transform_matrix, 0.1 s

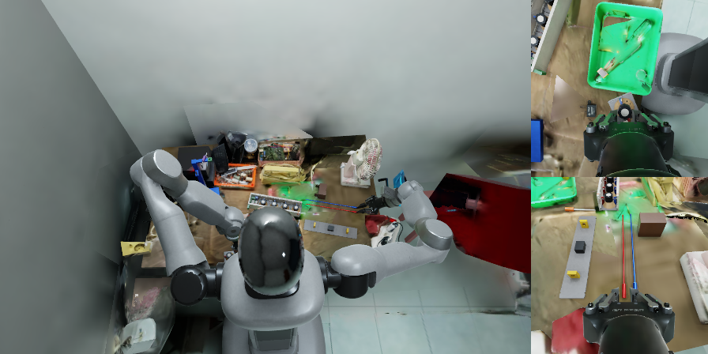R 417 -458 35, 14 55 -82, 97 -25 0, 20. L 248 132 118, -1 0 -100, -99 -15 1, 28. Camera -193 9 1502, 49 -1 -87, -6 -100 -2
right matrix: 0.209 0.968 0.138 0.417 0.798 -0.250 0.548 -0.458 0.565 -0.005 -0.825 0.035; gripper: 0.020
left matrix: 0.151 -0.988 -0.009 0.248 -0.989 -0.151 -0.001 0.132 -0.001 0.009 -1.000 0.118; gripper: 0.028

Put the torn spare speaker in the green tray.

right matrix: 0.209 0.968 0.138 0.417 0.797 -0.250 0.549 -0.458 0.566 -0.005 -0.824 0.035
left matrix: 0.245 -0.969 0.001 0.250 -0.969 -0.245 -0.003 0.101 0.003 0.000 -1.000 0.113; gripper: 0.000
